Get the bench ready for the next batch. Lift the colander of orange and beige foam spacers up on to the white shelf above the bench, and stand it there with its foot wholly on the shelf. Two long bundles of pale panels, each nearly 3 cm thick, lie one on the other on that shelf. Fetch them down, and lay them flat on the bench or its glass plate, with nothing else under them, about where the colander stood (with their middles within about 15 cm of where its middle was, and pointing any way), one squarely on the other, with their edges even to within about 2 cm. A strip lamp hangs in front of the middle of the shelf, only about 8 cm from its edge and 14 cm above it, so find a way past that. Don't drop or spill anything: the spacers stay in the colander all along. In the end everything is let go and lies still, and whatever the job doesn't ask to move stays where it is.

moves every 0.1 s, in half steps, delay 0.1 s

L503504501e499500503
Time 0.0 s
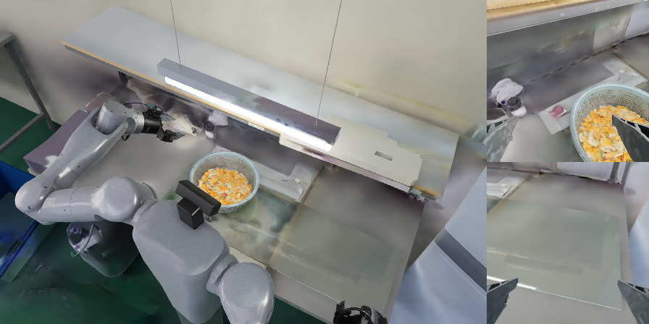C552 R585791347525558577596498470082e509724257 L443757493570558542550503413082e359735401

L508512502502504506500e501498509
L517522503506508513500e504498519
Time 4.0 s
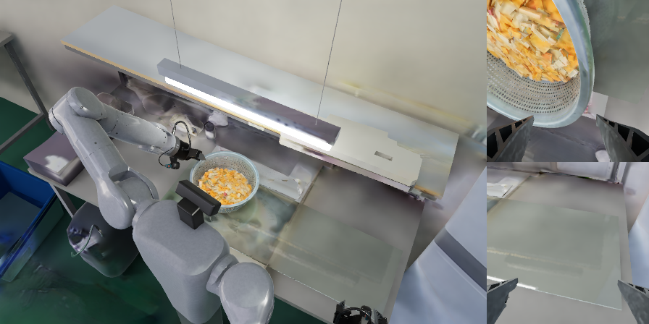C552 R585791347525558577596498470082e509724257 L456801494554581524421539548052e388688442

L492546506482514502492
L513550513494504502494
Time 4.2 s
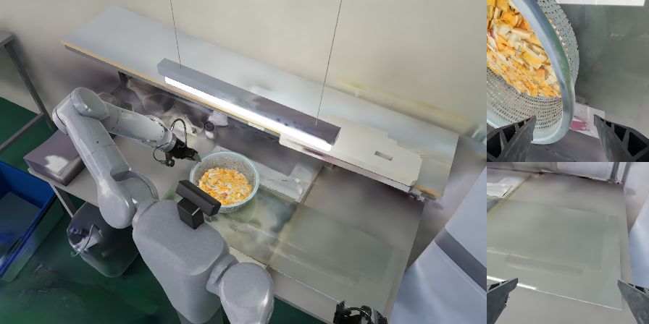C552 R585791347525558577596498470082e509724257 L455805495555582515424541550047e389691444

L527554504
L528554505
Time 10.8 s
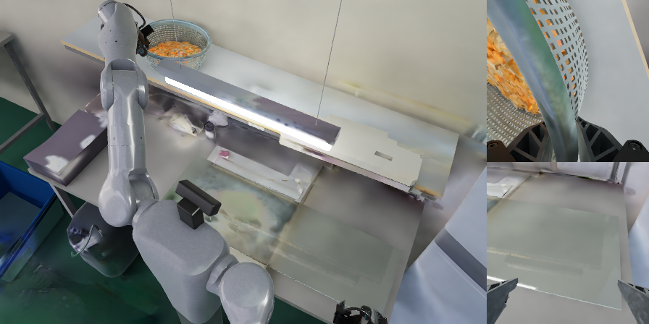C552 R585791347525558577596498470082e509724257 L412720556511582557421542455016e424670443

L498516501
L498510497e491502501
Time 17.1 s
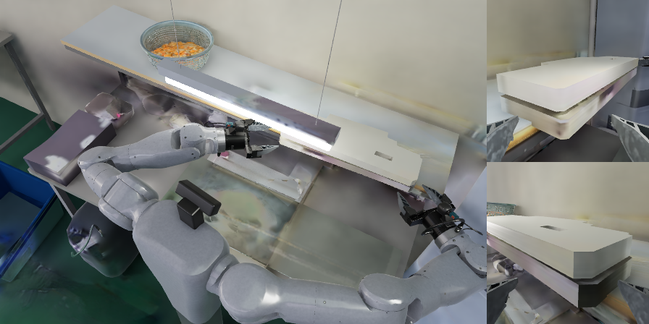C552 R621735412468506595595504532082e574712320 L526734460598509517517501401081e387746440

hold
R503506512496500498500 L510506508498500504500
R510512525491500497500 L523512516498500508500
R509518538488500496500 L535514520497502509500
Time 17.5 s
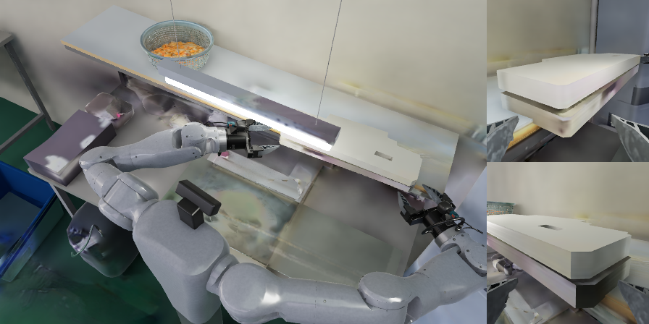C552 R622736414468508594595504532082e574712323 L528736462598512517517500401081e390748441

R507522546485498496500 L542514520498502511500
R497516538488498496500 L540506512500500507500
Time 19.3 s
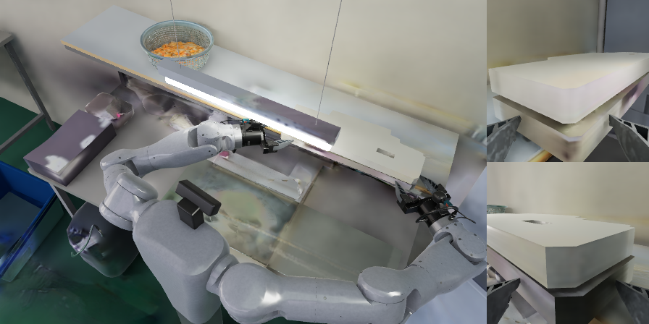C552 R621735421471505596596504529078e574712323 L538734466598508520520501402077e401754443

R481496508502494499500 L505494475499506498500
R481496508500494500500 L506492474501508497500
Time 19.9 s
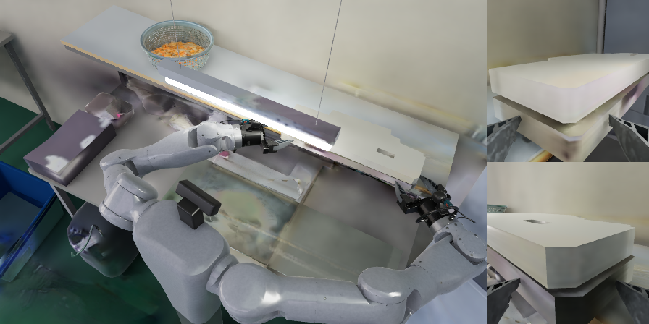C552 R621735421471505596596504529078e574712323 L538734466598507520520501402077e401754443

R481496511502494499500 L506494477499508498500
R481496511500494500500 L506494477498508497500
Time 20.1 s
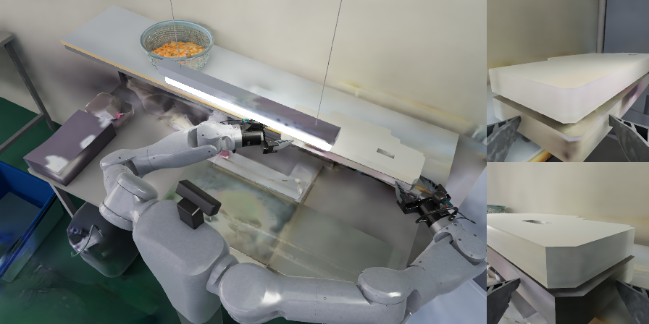C552 R621735421471505596596504528078e574712323 L538734466598508520520501402077e401754443

R482496510500494500500 L506494477498506497500
R482494510502494499500 L505494475499506498500
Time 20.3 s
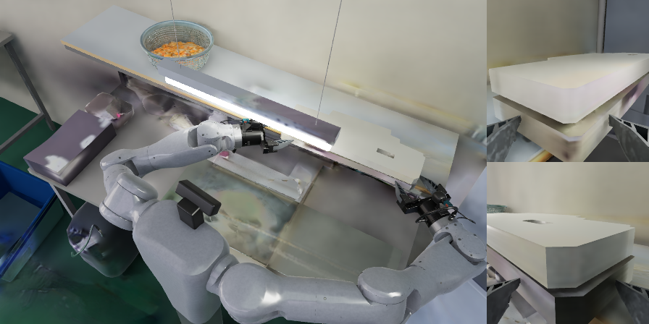C552 R621735421471505596596504528078e574712323 L538734466598508520520501402077e401754443

R481496508503494501500 L505492475499506498500
R481496508501494502500 L505492475498508497500
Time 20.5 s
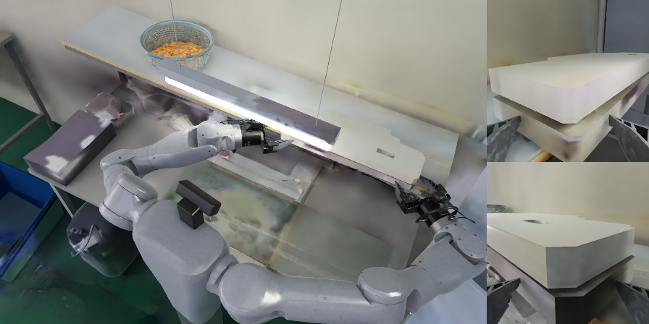C552 R621735421471505596596504528078e574712323 L538735466598508520520501402077e401754443

R482496510500494500500 L505492475499508496500
R482496510502494499500 L506492477501508497500
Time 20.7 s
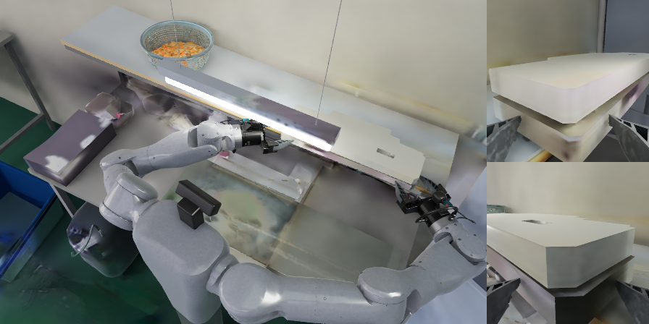C552 R621735421471505596596504528078e574712323 L538734466598507520520501402077e401754443

R482494510502494499500 L506494477499506498500
R482494510503494501500 L505494475499506498500
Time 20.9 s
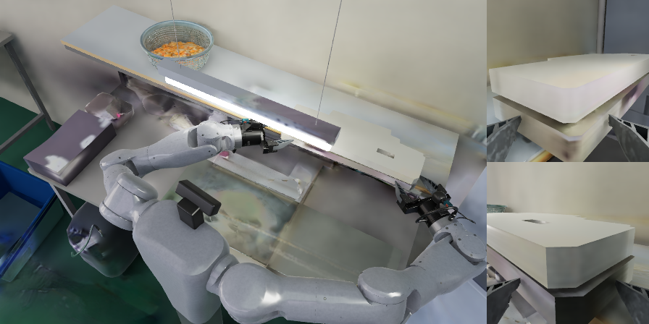C552 R621735421471505596596504528078e574712323 L538734466598507520520501402077e401754443

R482496510501494502500 L505494475499506498500
R482496510500494500500 L505494475498508497500
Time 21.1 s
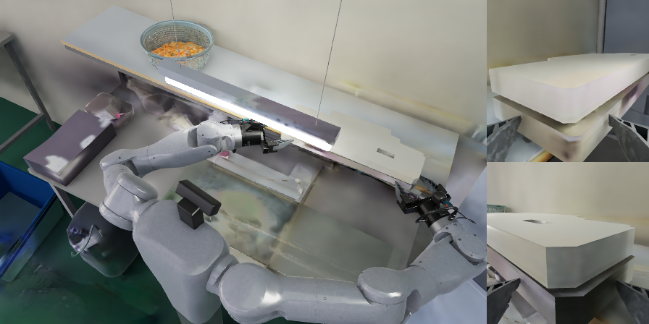C552 R621735421471505596596504528078e574712323 L538734466598507520520501402077e401754443

R481496511502494499500 L506496477498508497500
R481494511502494499500 L506496477499506498500
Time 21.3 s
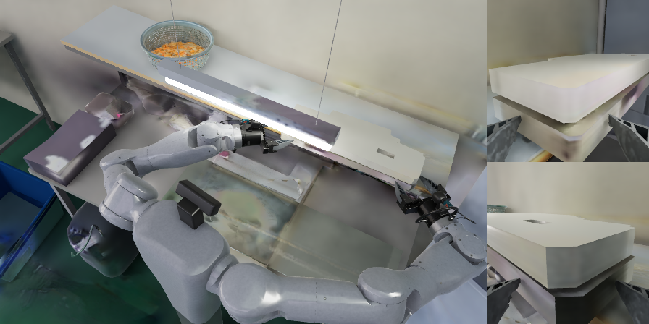C552 R621735421471505596596504528078e574712323 L538734466598507520520501402077e401754443

R482494510500494500500 L505494475499506498500
R481494508501494502500 L506494474499508498500
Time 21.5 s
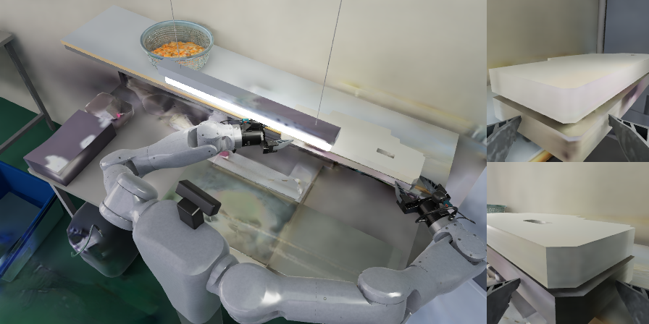C552 R621735421471505596596504528078e574712323 L538734466598508520520501402077e401754443

R481494508503494501500 L506492474499508498500
R481494508502494499500 L506494474498508497500
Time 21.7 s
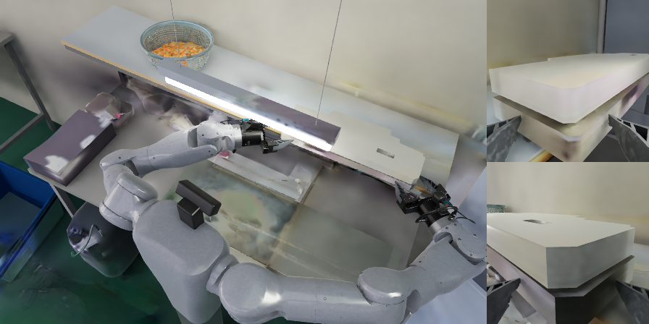C552 R621735421472505596596504528078e574712323 L538734466598508520520501402076e401754443

R482496510502494499500 L505494475498506497500
R482494510502494499500 L505494475498506497500
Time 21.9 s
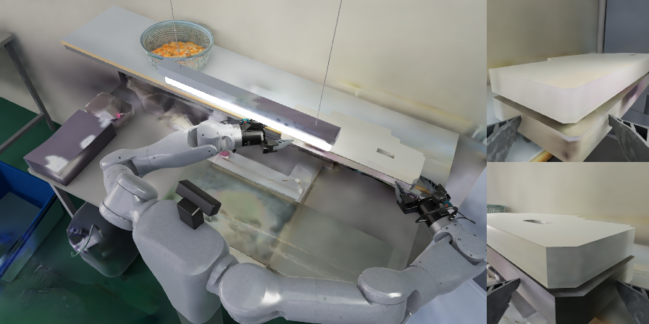C552 R621735421472505596596504528078e574712323 L538734466598508520520501402076e401754443

R482496510501494502500 L506494474499508498500
R482496510501494502500 L506492477499508498500
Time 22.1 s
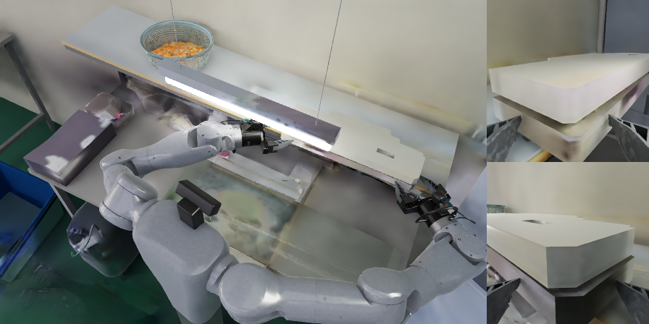C552 R621735421472505596596504528078e574712323 L538734466598508520520501402076e401754443

R482496510500492500500 L506492477499508498500
R481494511502492499500 L506494477498506497500
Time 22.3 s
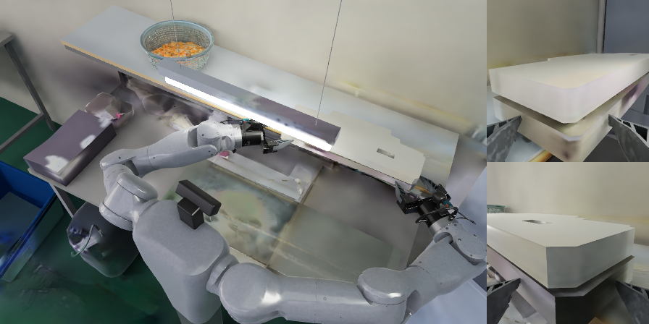C552 R621735421471505596596504529078e574712323 L538734466598508520520501402076e401754443

R481494511503494501500 L506494477498506497500
R481496511503494501500 L506494477498506497500
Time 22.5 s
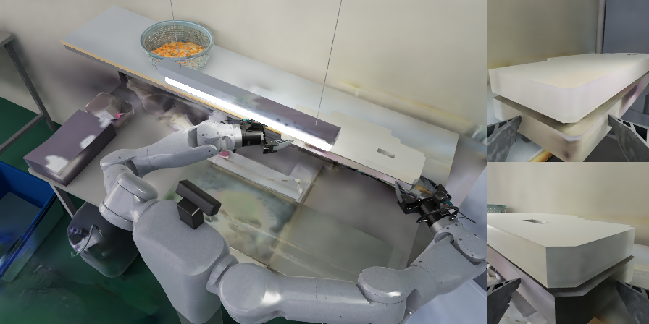C552 R621735421471505596596504529078e574712324 L538734466598508520520501402076e401754443

R481496511500494500500 L506494477499506498500
R481496511500494500500 L506494477499506498500
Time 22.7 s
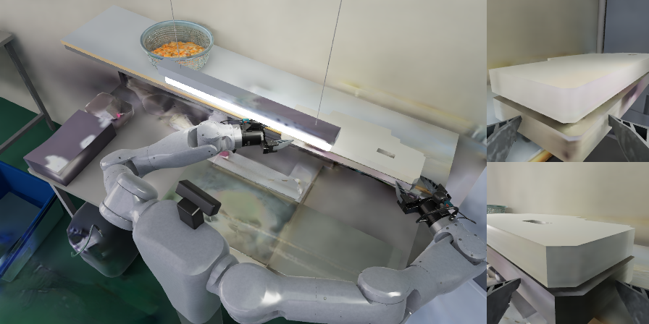C552 R621735421471505596596504529078e574712324 L538734466598508520520501402076e401754443

R480496509503494501500 L505494475498508497500
R480496509503494501500 L506492474499508496500
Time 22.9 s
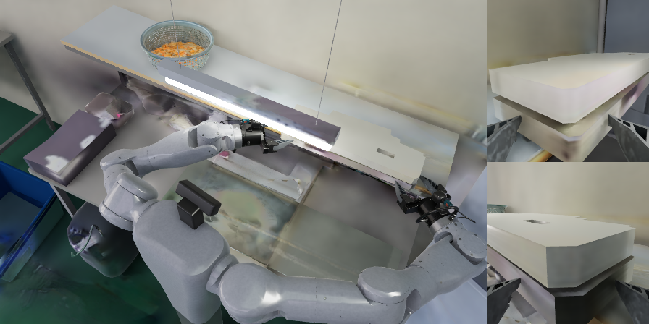C552 R621735421471505596596504529078e574712323 L538734466598508520520501402076e401754443

R480496509500494500500 L505492475498508497500
R481496511500494500500 L505494475499508498500
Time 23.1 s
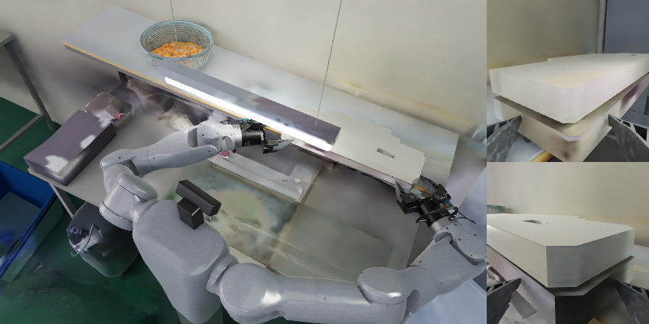C552 R621735421472505596596504528078e574712323 L538734466598507520520501402076e401754443

R482496510500494500500 L506494474499508498500
R481496508500494500500 L506494474499506498500
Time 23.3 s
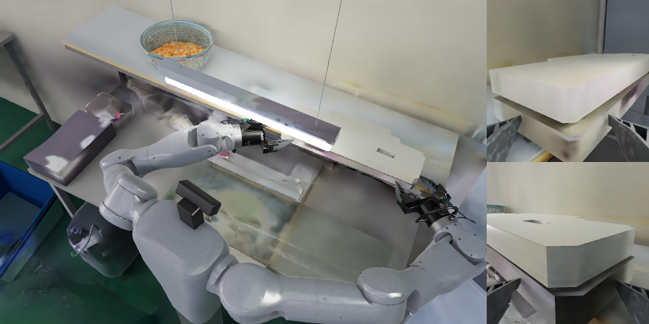C552 R621735421472505596596504528078e574712323 L538734466598507520520501402076e401754443

R481496508502494499500 L506496474499506498500
R482496510503494501500 L506494474498508497500
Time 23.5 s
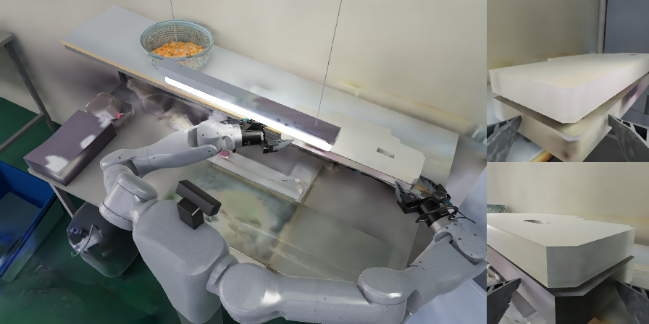C552 R621735421472505596596504528078e574712323 L538734466598508520520501402076e401754443

R482496510501494502500 L506494474498508497500
R481496511500492500500 L505494475499508498500
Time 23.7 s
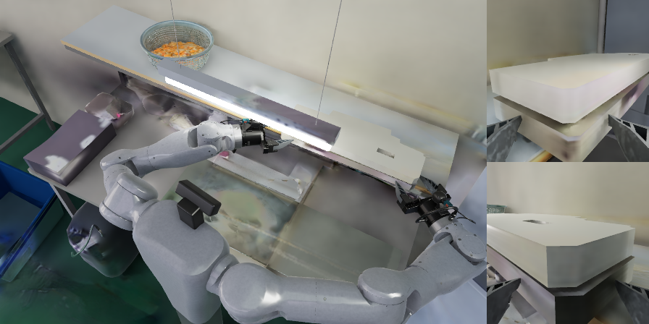C552 R621735421472505596596504528078e574712323 L538734466598507520520501402076e401754443

R481496511502492499500 L505494475499508498500
R481496511503494501500 L505494475498506497500
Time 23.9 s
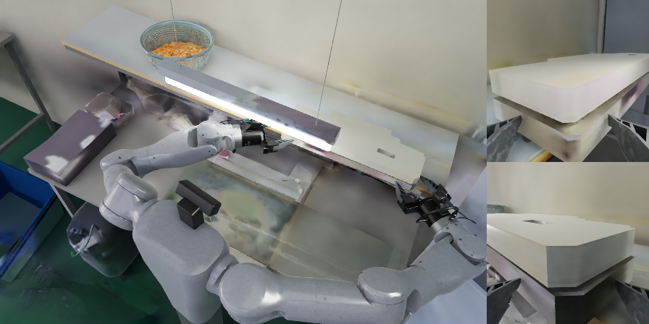C552 R621735421471505596596504529078e574712323 L538734466598508520520501402076e401754443

R481496511501494502500 L506494477498506497500
R480496509500494500500 L505492475499508498500
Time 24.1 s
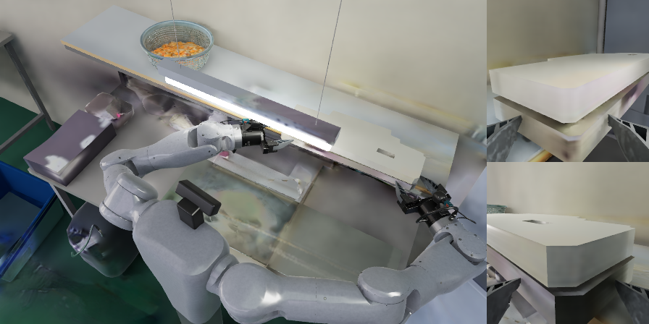C552 R621735421471505596596504529078e574712323 L538735466598508520520501402076e401754443

R481496508502494499500 L506492474499508498500
R481494508502494499500 L506492474498508497500
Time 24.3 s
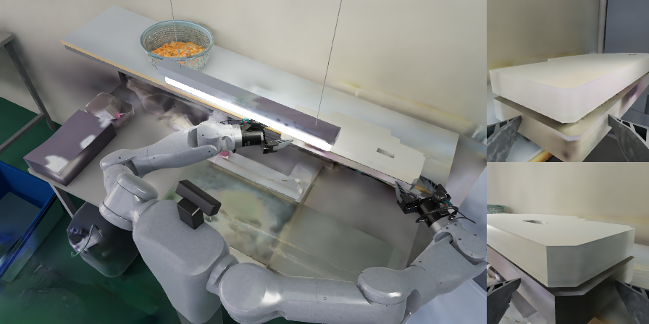C552 R621735421471505596596504528078e574712323 L538734466598508520520501402076e401754443

R481496511501494502500 L506494474498508497500
R482496510501494502500 L506494474498508497500
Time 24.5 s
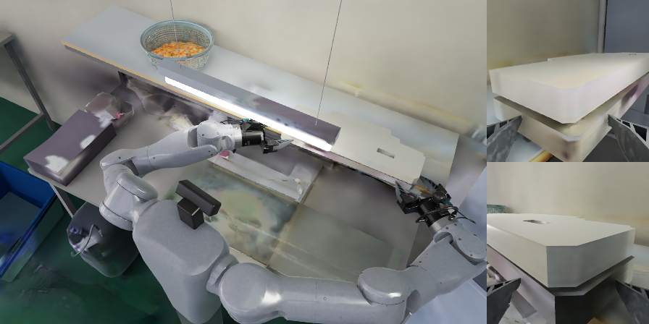C552 R621735421471505596596504528078e574712323 L538734466598508520520501402076e401754443

R470496506502494499500 L495494472498508497506
R458496507502494499500 L482494471498508497500
R437492500500492500500 L462492465501508497500
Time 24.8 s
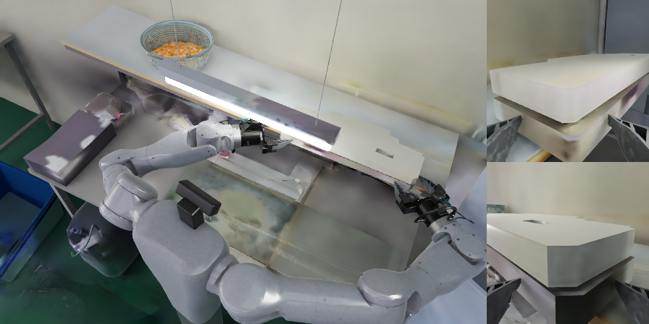C552 R619735421472505596596504528077e574711320 L536735466598508520520501402075e398753443

R422492495500492500500 L447490461499508496500
R404486491503492501500 L427494458499508496500
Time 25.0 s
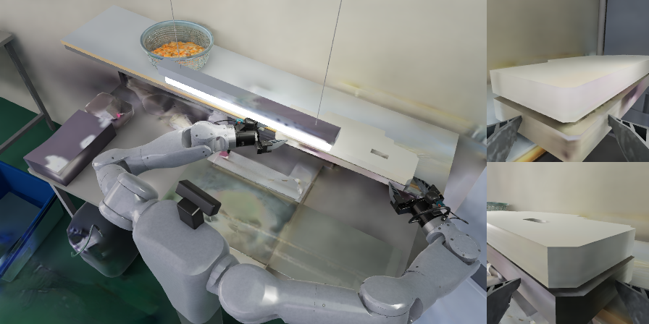C552 R613736420471507596596504528077e573710314 L530734465598506520520501402075e391749441

R390486488503494501500 L415498457499508498500
R383482485504494499500 L411502454499508503500
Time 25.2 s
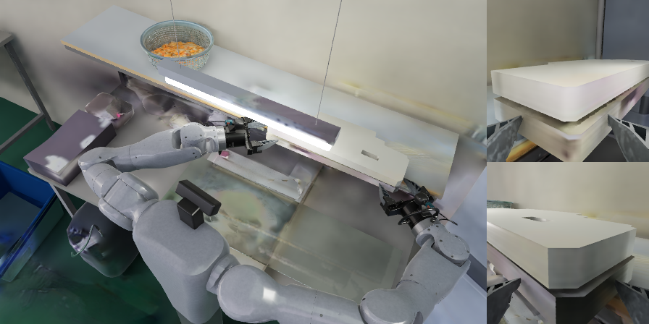C552 R604736419472508596596504528077e570710305 L521733464598505520520500402075e381739438

R382480484506494501500 L410504453501508502500
R382482484506492501500 L410514453502508506500e439564382
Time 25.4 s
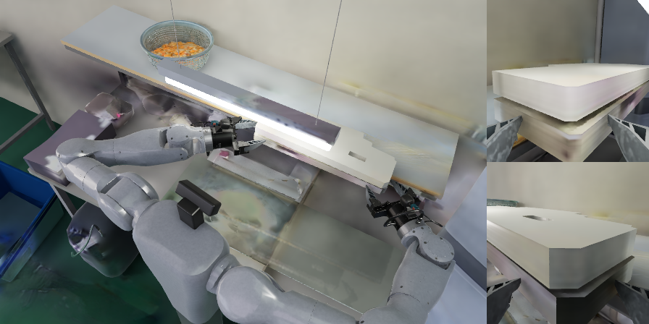C552 R596736417473507596596504527077e567712297 L513731462598502520520498402075e374721436

R373484485506490501500 L392518452502506511500e444710323
R360482489504488499500 L371488450501506497500e438798274
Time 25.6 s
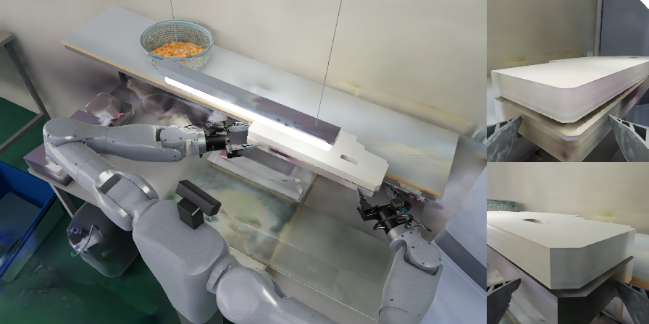C552 R589736414475507597597505525078e563715290 L508736462598509520520501402075e371707433

R348480494504486499500 L355476447499506491500e442836237
R341482495504484499500 L345470446497504488500e457866214
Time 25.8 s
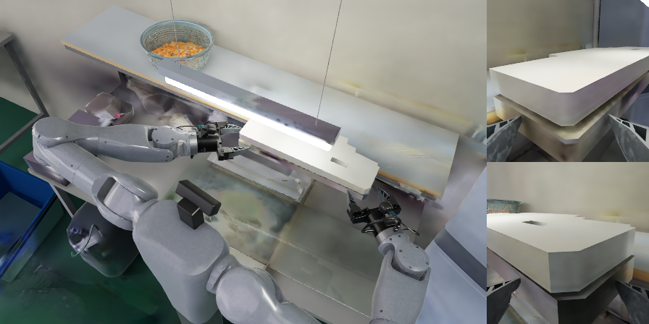C552 R580736413475507597597504524078e559719284 L499738461597513520520503402075e366703424

R345490490503486501500 L346466438496506483500e481882206
R352512492503488501504 L352484436494506477500e509880215
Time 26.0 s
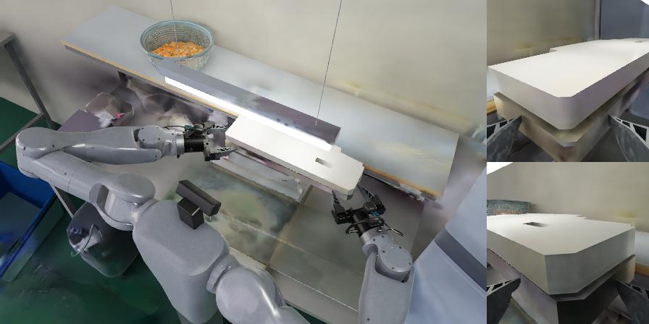C552 R568735413474507596597504526078e555722280 L487739461596517521520506402075e360706411

R362532493503488501500 L364502435492508471500e539860238
R386568500498490501500 L394540444489512466504e563824290
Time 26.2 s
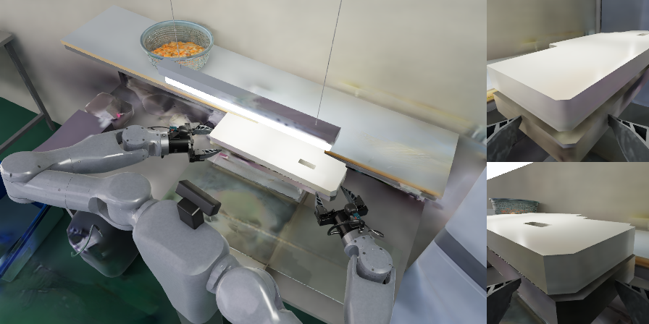C552 R556739412473506596596503527075e553724277 L475740460595520522521509403075e356718394

R411588508496492501500 L425574457487514463500e578766355
R427604514489494498506 L456602479488512465500e573684423
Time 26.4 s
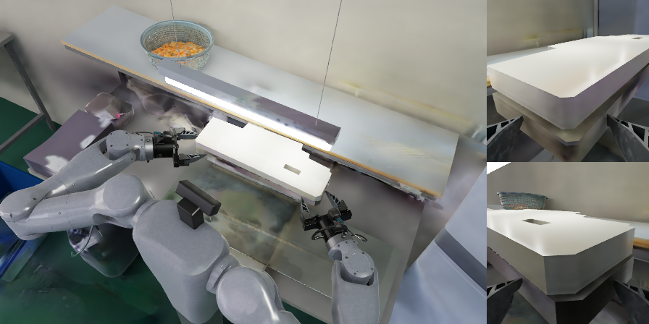C552 R549748413472507596596502528074e553723278 L465748456597514519518505402072e360738381

R434606516485494496500 L478604503491508477500e545584484
R431606516484494494500 L477602509498508497500
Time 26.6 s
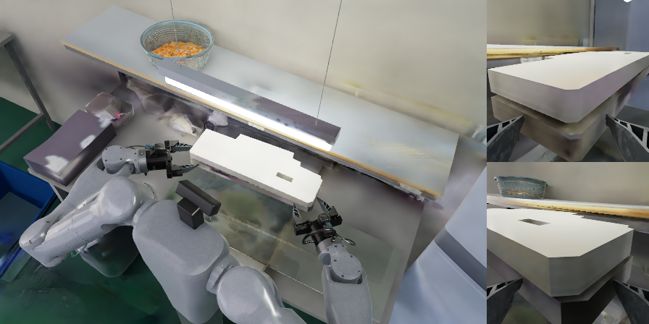C552 R546759415474513596597502526074e557720282 L461760458598506518518501402072e365750377

R431608516482492495500 L476602507499508506500
R430608514483492497500 L476602507497508514500
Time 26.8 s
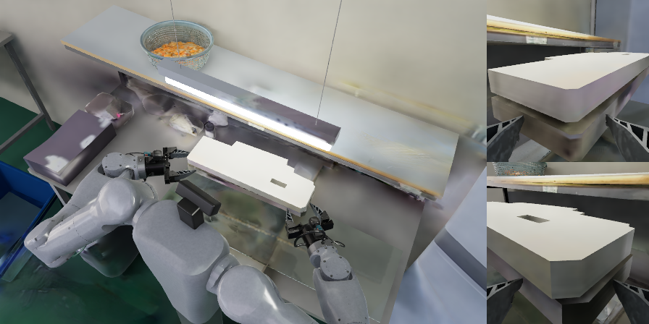C552 R542770417475519595597501525074e563717289 L457771461598508517517501402072e366752379

R430608514483492497500 L476602507496508522500
R429610512486492497500 L477600509496508522506
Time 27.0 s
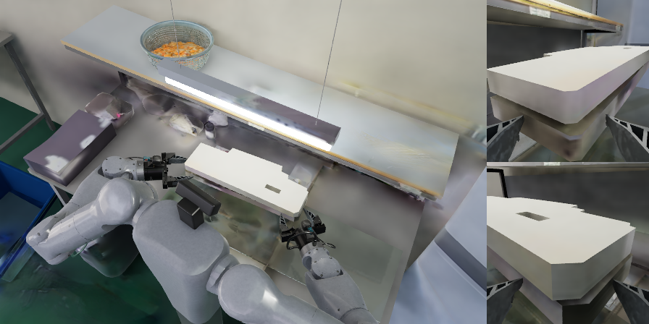C552 R538781419477525594597501524074e568716300 L454783463597517516517500401072e365752382

R430608514491492497500 L477600509497508521500
R427610514494492499506 L477602509496508522500
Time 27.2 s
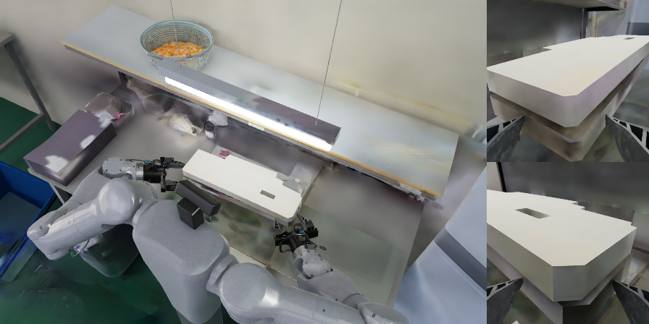C552 R534792420478529593597499523074e572718311 L450794465595526515516501401070e365752386

R426608516498492501500 L478602510496508522500
R431600513499492503500 L482594510497508521500
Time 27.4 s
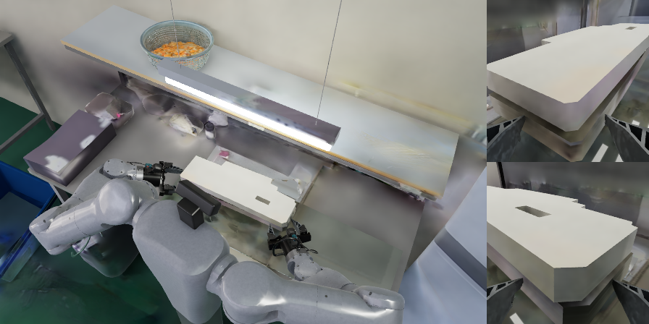C552 R530804422479530593597499523073e573724322 L446806467593535514515501401070e365753390

R435592511501492504500 L487586506498508518500
R447572507502492503500 L497566499498506508500
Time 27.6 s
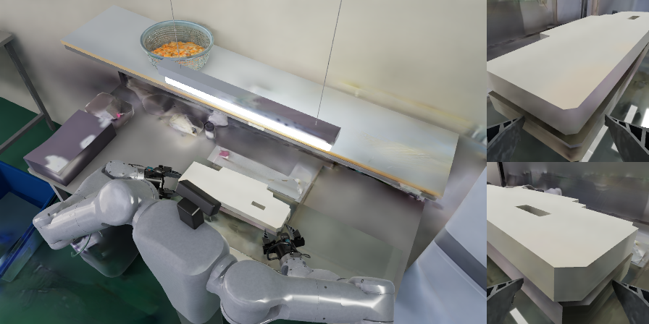C552 R527814423479531593597499522073e573731329 L443816469590543513513501401070e366754394

R456556506502492503500 L504554495
R465538505502492503500 L510540490499506496500
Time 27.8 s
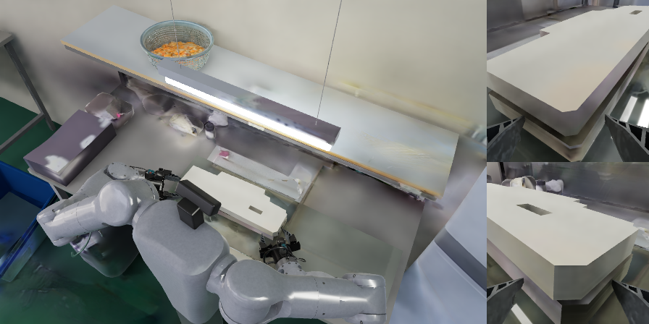C552 R526821423479531593597499523072e571736333 L442822470589544513513501401070e367755396

R467526505502492503500 L514530488499506496500
R472516505503492505500 L515520487499506496500
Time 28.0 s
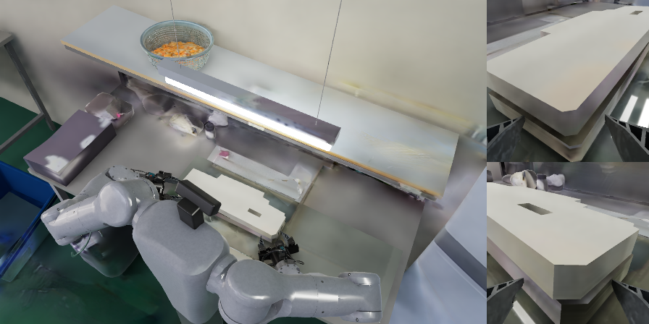C552 R525825423479531593597498523072e570739335 L442826470589544513513501401070e369757397

R471512503503494505500e490526500 L516518484499506496500
R480506499502494503514e495518489 L509508489499506496514
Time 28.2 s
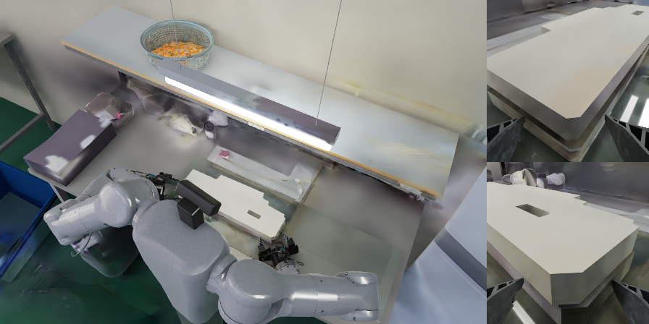C552 R525826424479530593597499523072e569741335 L442827471589543513514502401070e370758398

R486504490499492503510 L501506487496506498512
R494502485498494501500 L493504490497504499506
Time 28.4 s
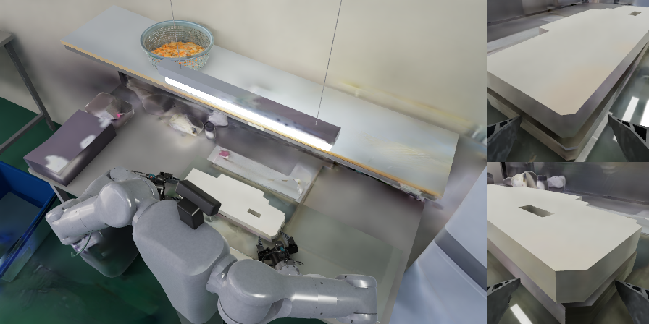C552 R524826424476529593597500525083e569742334 L442827470590542511512501401082e370759399

R505502482 L485502496
R505502487 L489502498
